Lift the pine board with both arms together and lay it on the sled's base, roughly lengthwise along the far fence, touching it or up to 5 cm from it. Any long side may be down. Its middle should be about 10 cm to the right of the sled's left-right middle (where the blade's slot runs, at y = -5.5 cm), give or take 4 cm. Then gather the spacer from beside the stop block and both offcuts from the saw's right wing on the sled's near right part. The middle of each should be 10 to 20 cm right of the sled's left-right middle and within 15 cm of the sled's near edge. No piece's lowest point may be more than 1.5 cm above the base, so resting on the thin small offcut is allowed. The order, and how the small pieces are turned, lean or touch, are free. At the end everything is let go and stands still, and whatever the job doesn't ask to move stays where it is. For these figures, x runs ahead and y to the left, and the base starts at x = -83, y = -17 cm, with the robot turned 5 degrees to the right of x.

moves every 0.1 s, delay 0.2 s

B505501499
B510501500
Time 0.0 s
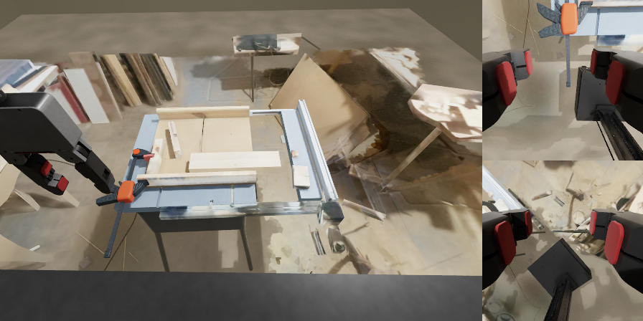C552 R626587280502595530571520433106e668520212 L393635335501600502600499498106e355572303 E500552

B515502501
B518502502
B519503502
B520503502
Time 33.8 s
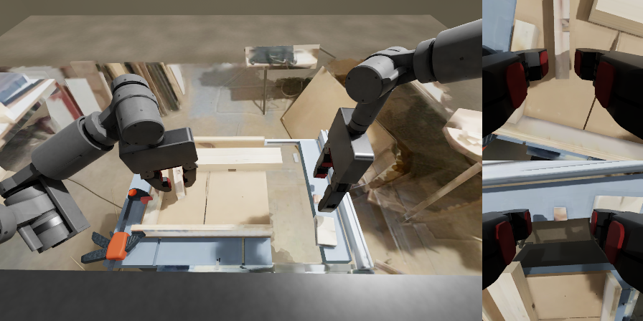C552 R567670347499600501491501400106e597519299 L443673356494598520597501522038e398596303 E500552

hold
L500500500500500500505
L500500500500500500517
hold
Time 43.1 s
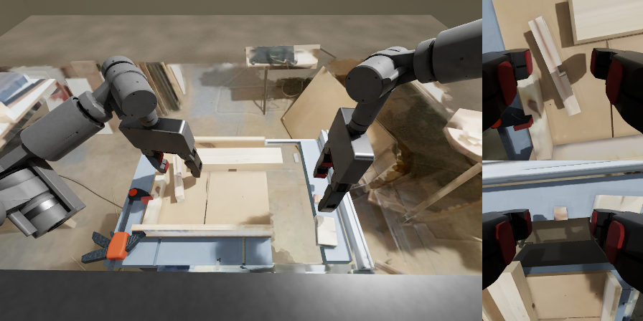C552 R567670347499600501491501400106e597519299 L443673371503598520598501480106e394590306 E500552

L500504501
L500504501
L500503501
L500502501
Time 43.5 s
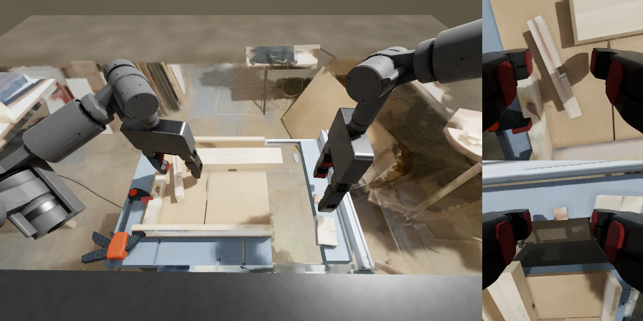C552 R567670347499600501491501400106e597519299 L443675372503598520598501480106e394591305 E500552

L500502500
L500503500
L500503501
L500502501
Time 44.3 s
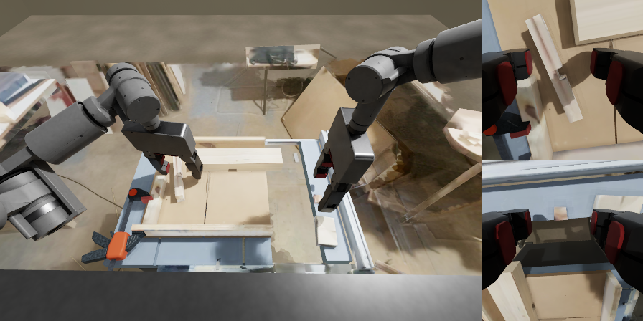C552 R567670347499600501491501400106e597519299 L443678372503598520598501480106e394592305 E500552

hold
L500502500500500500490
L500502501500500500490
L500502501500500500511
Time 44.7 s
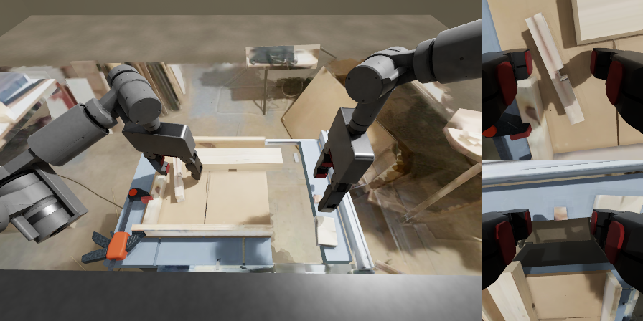C552 R567670347499600501491501400106e597519299 L443679372503598520598502480093e395593305 E500552

L500501500500500500460
L501500500500500500460
L500500500500500500471
L500500500500500500460
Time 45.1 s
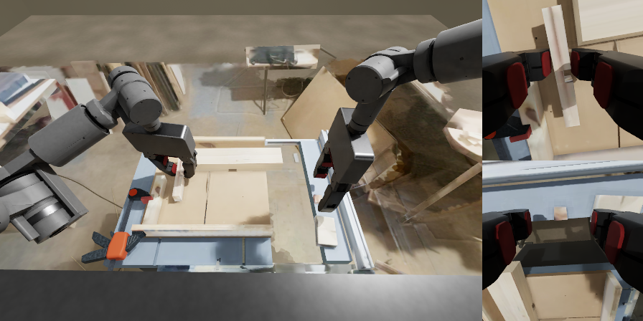C552 R567670347499600501491501400106e597519299 L442679373502598520598502480063e395593305 E500552

L500500500500500500483
hold
hold
hold
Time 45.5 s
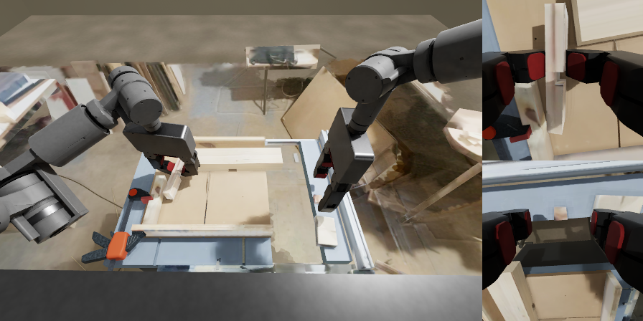C552 R567670347499600501491501400106e597519299 L443679373502598520598502479003e395593305 E500552

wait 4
L500495500
L500490500
L501480500
L501472500
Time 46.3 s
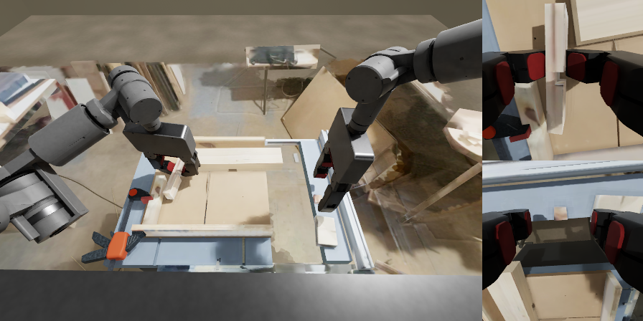C552 R567670347499600501491501400106e597519299 L443677373503598520598502479003e395592305 E500552

L516467495501506499498
L528466490501512499498
L536469486501515499498
L540471486501516500498
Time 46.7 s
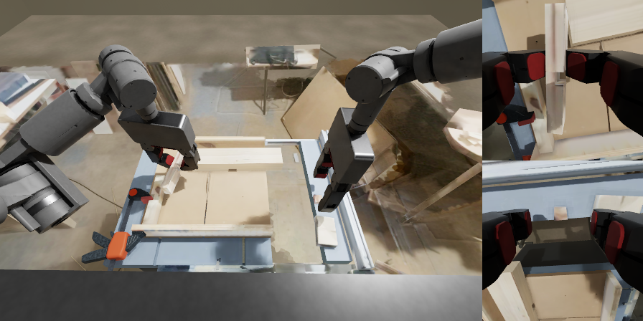C552 R567670347499600501491501400106e597519299 L450663370506598521595501469003e399586308 E500552

L541473485501516500498
L541473485502516499498
L541473485501516499498
L541473485501516499498
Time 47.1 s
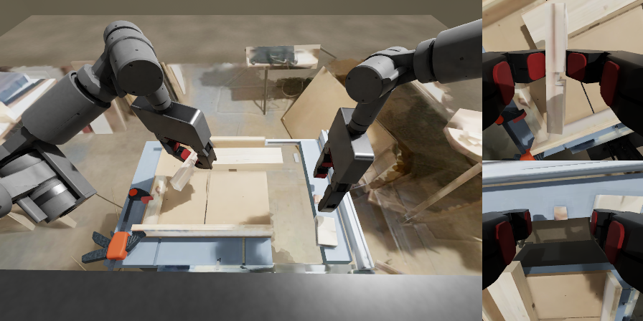C552 R567670347499600501491501400106e597519299 L467652363512597520585501448003e406579309 E500552

L535477487501514500498
L530480489501512500498
L516489494501506500498
L504497498
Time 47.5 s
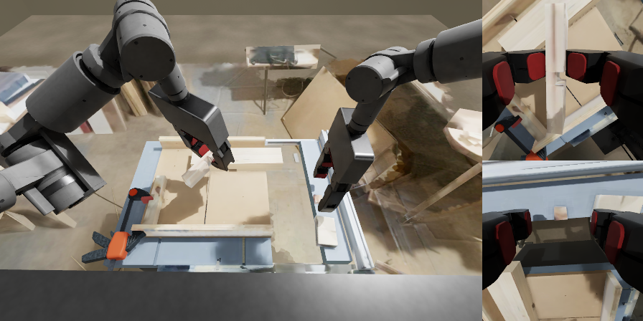C552 R567670347499600501491501400106e598519299 L480643358516597519575501433003e412574310 E500552

hold
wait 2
L504504499
L507509498500501499498
L507511498500502500498
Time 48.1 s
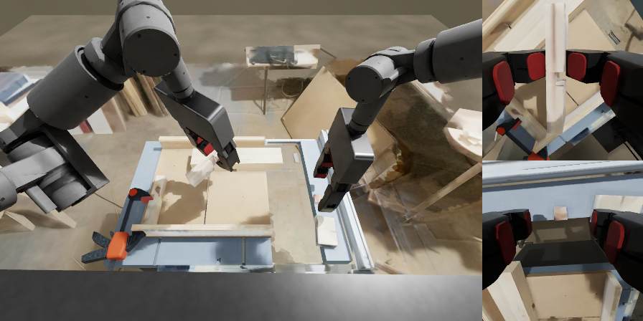C552 R567670347499600501491501400106e597519299 L482643357516597519574501432003e414572310 E500552

L508511497
L507511497500502500498
L508511497
L508511497
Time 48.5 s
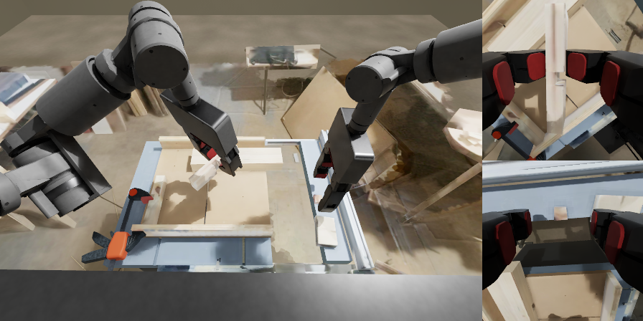C552 R567670347499600501491501400106e597519299 L485647356516597518572501431003e415575309 E500552

L509511497500502500498
L508511497
L508511497
L508511496500502500498
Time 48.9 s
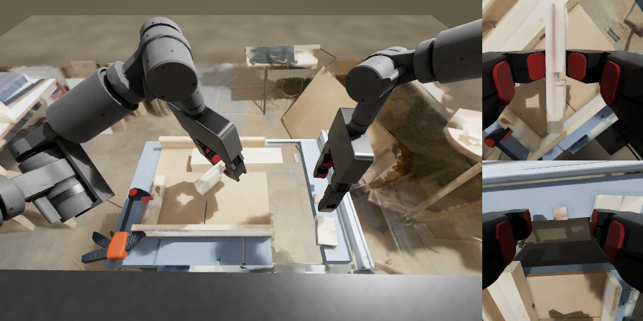C552 R567670347499600501491501400106e597519299 L488652355516597518570501429003e416577308 E500552

L508511497
L508511497500502500498
L508511497
L508511497500502499498
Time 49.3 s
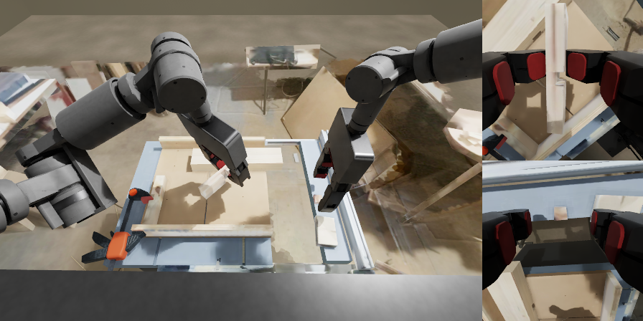C552 R567670347499600501491501400106e597519299 L492657353517597518569501427003e418580307 E500552

L508511497
L508511497500501500498
L508510497501502500498
R501505500499497499500 L508511496
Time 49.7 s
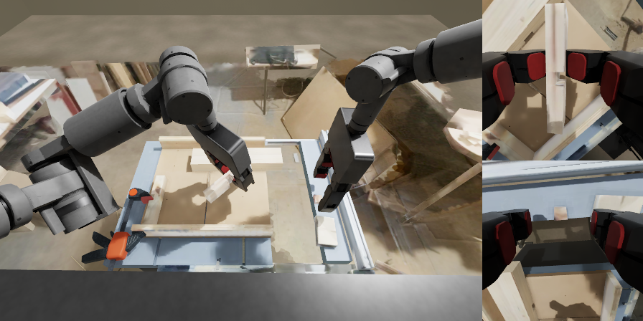C552 R567670347499600501491501400106e597519300 L495662352518597517567501426003e419582306 E500552

R503511501499495499500 L508511496
R502514501500497500491 L508511497500502500498
R501514500500499500491 L508511497
R501513500 L508511497
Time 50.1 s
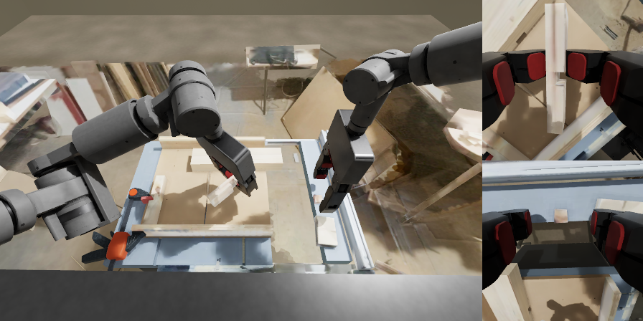C552 R567674348499600500496500400092e597522301 L498666351518597517566501424003e420585305 E500552

R501513500500500500489 L509510497500502500498
R500514500500500500478 L508510497
R500514500500500500509 L508511497e508508494
R500514500500500500493 L506512498500501500498e507510493
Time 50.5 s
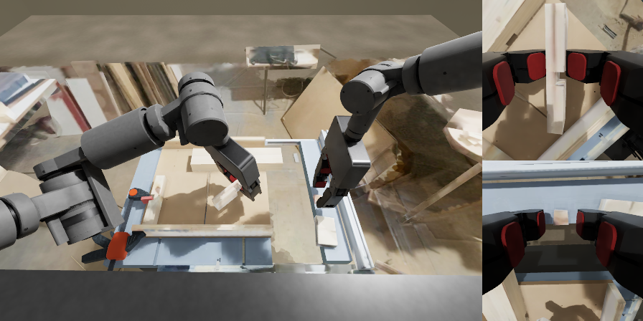C552 R568680348499600500496500400079e597525302 L501671350519597517564501423003e422587303 E500552

R500513500500500500489 L504513498
R500510499500500500510 L502513499
R500508500500500500486 L501513500
R499505500500499500495 L500510500
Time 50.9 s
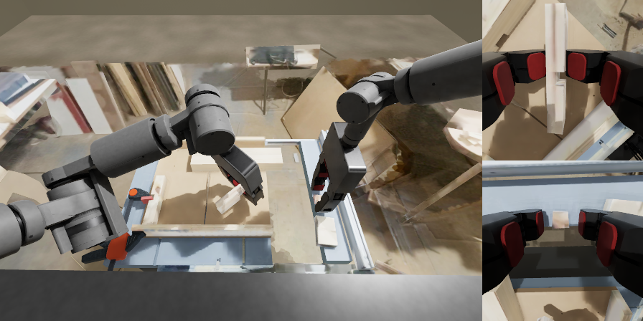C552 R568684348499600500495500400051e596528304 L503675349519597517563501423003e424589302 E500552

R499503500500500500511 L500506500
R500501500500500500462 L500502500500501500540
R500501500500500500460 L500500500500501500540
R500500500500500500488 L500500500500500500540e503503497
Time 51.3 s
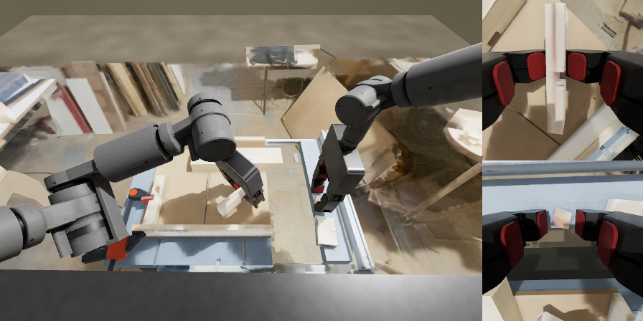C552 R568685348499600500496500400024e596529304 L503678349519597517563501422024e424591301 E500552

L500500500500500500540e503503497
L500500499500500500540
L500500500500500500527
L500500500500500500511
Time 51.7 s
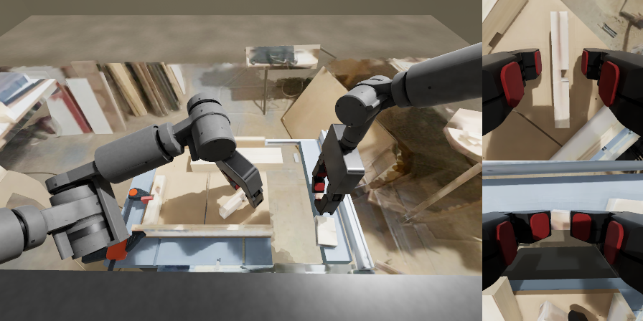C552 R568685348499600500496500400003e596529304 L503678349519597517563501422098e424592301 E500552

hold
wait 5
R500495500 L501495500
R500490500 L500490500
R492481498500503500498 L492481499
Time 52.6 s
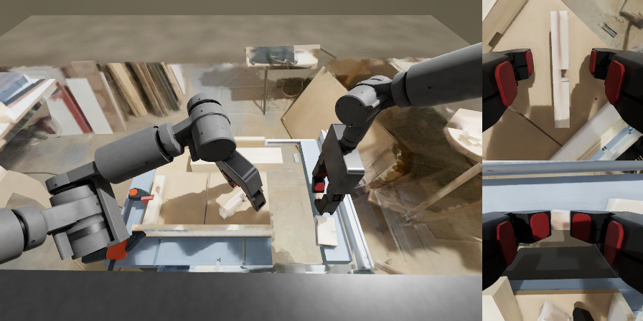C552 R568685348500600500496500400003e596528303 L503678349519597517563501422106e423591301 E500552

R484475495500507500498 L483475497
R469471490501512501498 L468472496
R458469486502516502498 L456471495
R454468484502517502498 L451472494
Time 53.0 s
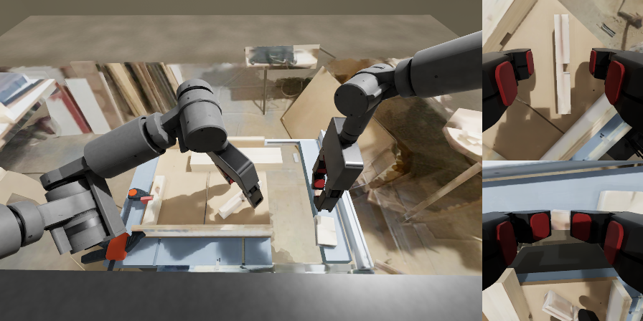C552 R562675346499600501485500401003e592522300 L497668348520596517562501422106e419590303 E500552

R455468485501517501498 L452471493
R455469485501517501498 L451471493
R455470485502518501498 L452471493
R455469484501518501498 L452471493
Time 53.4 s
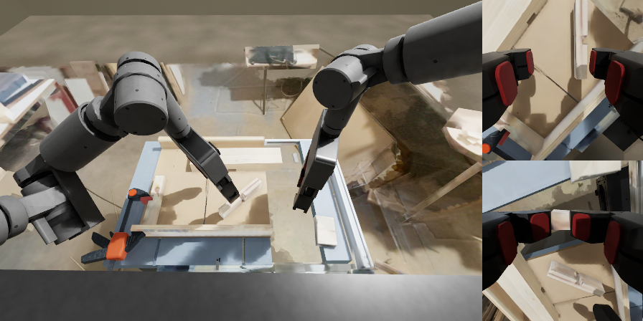C552 R542662340497600503461502408003e581513293 L477655345520597517562501422106e406590305 E500552

R455469484501517502498e478489481 L452471493
R460473486501515502498e484492486 L459475494e468485504
R467477488501513501498 L465478495e469483504
R482488494501507500498 L481488497
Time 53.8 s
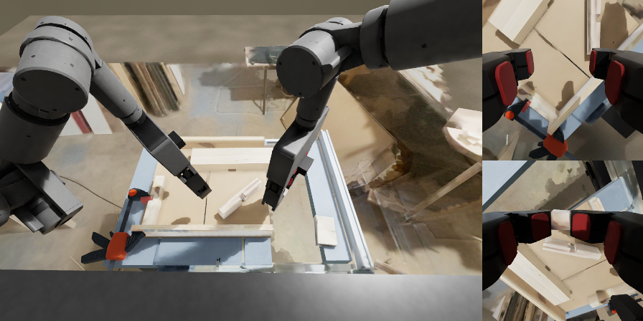C552 R523650333496600505439501421003e571507285 L457644343519597517563501422106e395587307 E500552

R495497498 L494496499
L500500500
hold
hold
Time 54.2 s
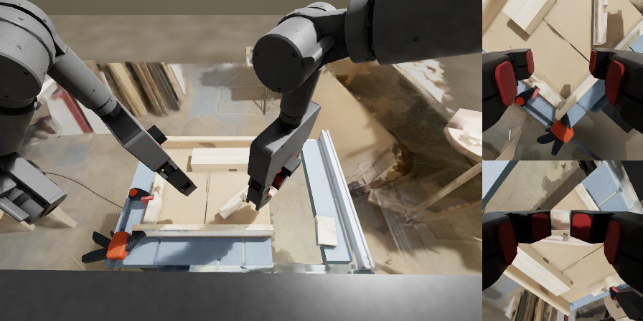C552 R519646332496600507434502425003e567507283 L452641342519597517563502422106e389584308 E500552

R499505502
R498510505
R498513506499501500498
R497513505499502500498e503513514
R497512505e504513514
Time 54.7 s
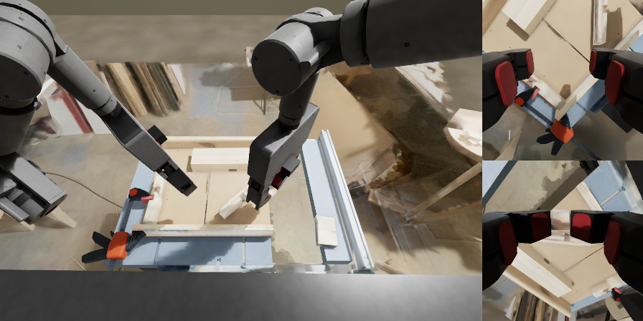C552 R518650334496600506433502426003e567510285 L452641342519597517563501422106e389584308 E500552

R497512506500502500498
R498513506
R497513505499501500498
R498512505499502500498e503514512
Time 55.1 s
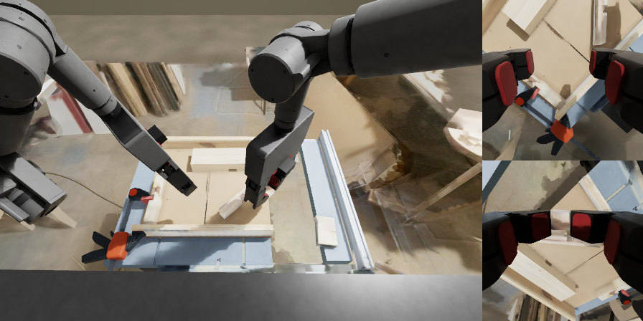C552 R517655337496600506431502427003e567515289 L452641342519597517563501422106e389584308 E500552

R498512505e504513512
R497513506500501501498
R498512506499501500498
R497512506499502500498
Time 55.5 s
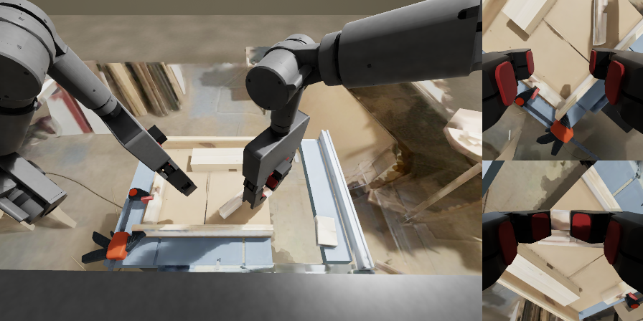C552 R516660339496600505430501429003e566521293 L452641342519597517563501422106e389584308 E500552

R497512505
R497513505500501500498
R498513505500502500498e503516509
R498513505e504517510
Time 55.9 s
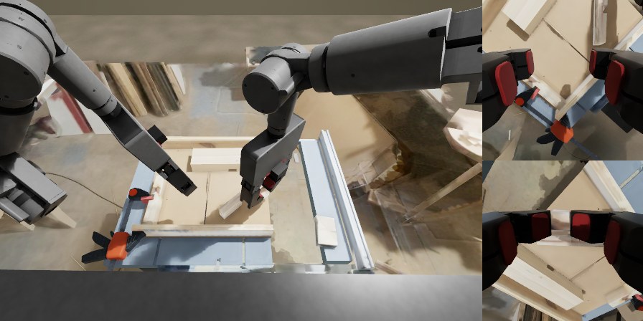C552 R515665342496600505428501430003e565527295 L452641342519597517563501422106e389584308 E500552

R498512506499501500498
R498512506499501500498
R497513505499502500498
R497513503
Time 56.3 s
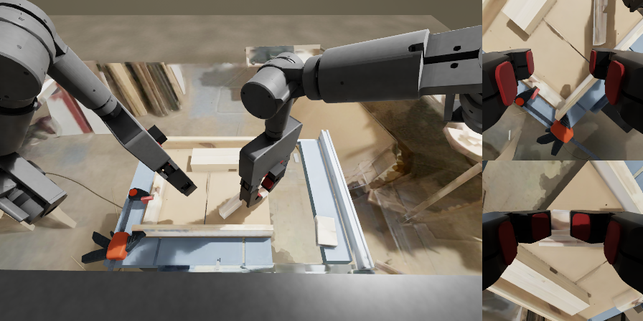C552 R515670344496600504427500432003e565532298 L452641342519597517563501422106e389584308 E500552

R498514502e503513506
R500514500e505511506
R501514500
R500510500
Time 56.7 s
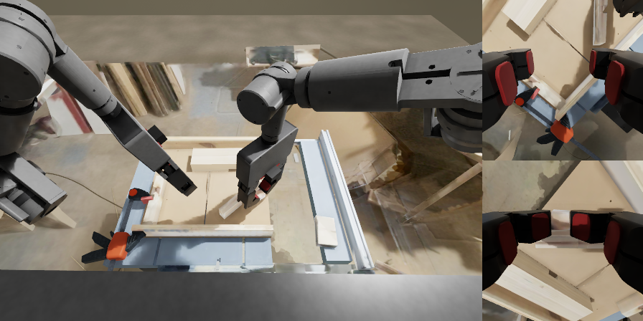C552 R513676345496600503426499433003e564538299 L452641342519597517563501422106e389584308 E500552

R499505499
R500501500500500500540
R500499500500500501540e507501504
R500498500500500500540e508501505
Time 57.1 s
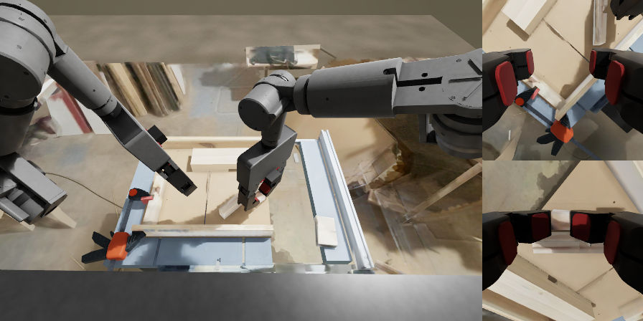C552 R514678345496600503426499433023e565540300 L452641342519597517563501422106e389584308 E500552

R501497501500500500540
R500494500500500500540
R500490500500500500526
R501480500500500500513
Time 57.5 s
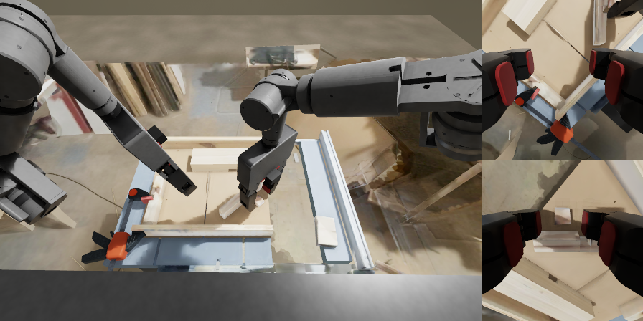C552 R514677345496600503426499433096e566539301 L452641342519597517563501422106e389584308 E500552

R501472499
R513468494500494500500
R526468487500489499500
R535470486500486499500
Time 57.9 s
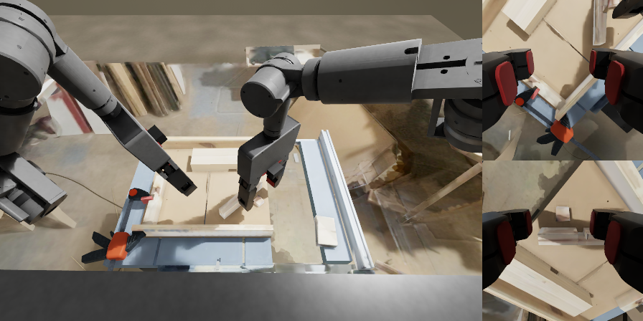C552 R515667343496600503429499430106e571532300 L452641342519597517563501422106e389584308 E500552

R537474485500485499500
R539474484500484499500
R538474484499484499500
R533477487499487499500
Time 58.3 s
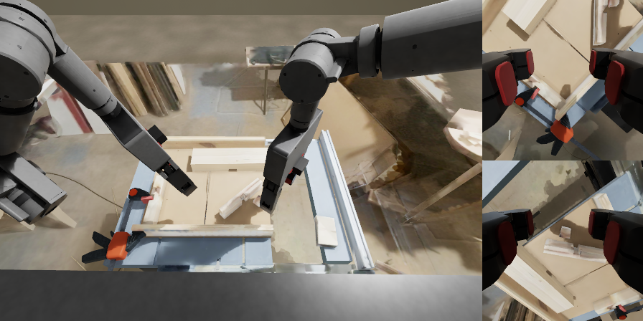C552 R531656336498600502446500416106e585519298 L452641342519597517563501422106e389584308 E500552

R527482489500489500500e522477487
R515490493500494500500e510484490
R504497499
hold
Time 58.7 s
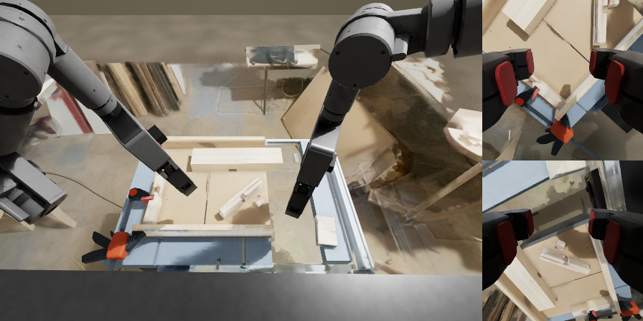C552 R542648331498600501460500408106e595511295 L452641342519597517563501422106e389584308 E500552

hold
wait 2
R507505501501499499500e504499499
R525517502502494498500e513499500
R543532498503489497500e523500500
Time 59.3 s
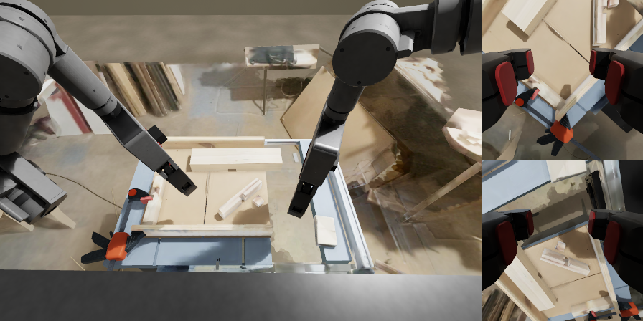C552 R544650331498600502462501407106e598511295 L452641342519597517563501422106e389584307 E500552

R551541487501486498500e529501500
R545540474499485500500e530502499
R535533466497487501500e527503498
R520520473497491502500e518502499
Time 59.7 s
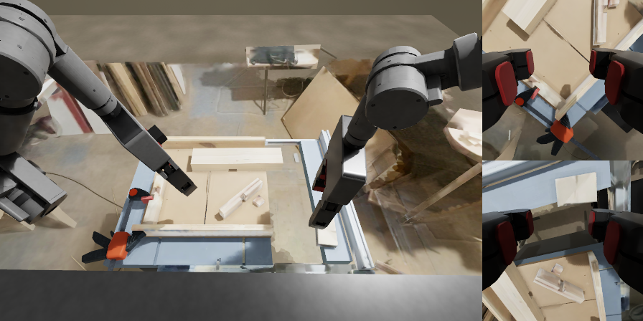C552 R563666322501600501481501402106e606511294 L452641342519597517563501422106e389584308 E500552

R507508489499496501500e507501499
hold
hold
hold
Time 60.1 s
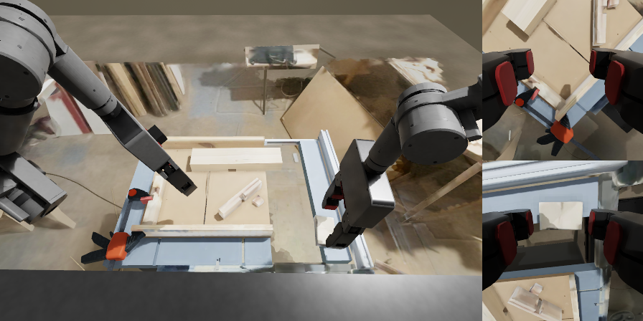C552 R567670318500600500486500401106e611512294 L452641342519597517563501422106e389584308 E500552

hold
R499505500500500500494
R499511500500499500494
R499513499500499500514
R500513500500500500526
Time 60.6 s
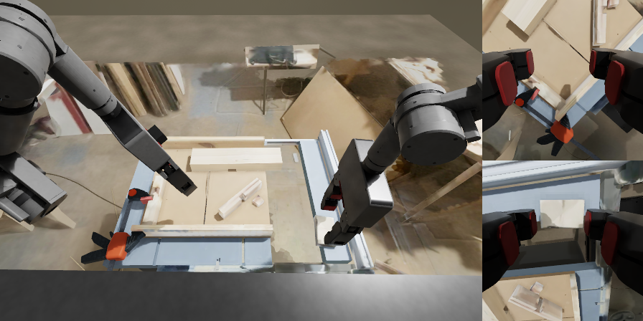C552 R566671318499600500487500401081e610512295 L452641342519597517563501422106e389584308 E500552

R500513500
R500514500
R500514500
R500513500
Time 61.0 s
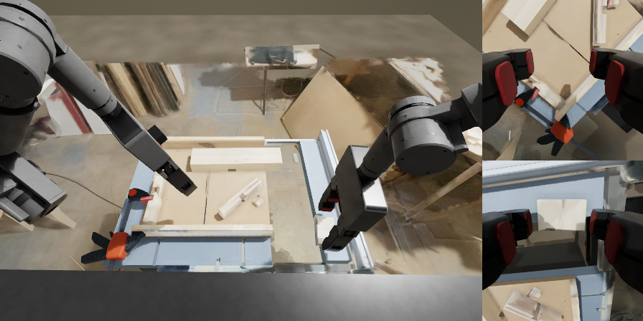C552 R566677318499600500487500401106e608515297 L452641342519597517563501422106e389584308 E500552

R500513500
R500513500
R500509500500500500505
R500505500500500500505
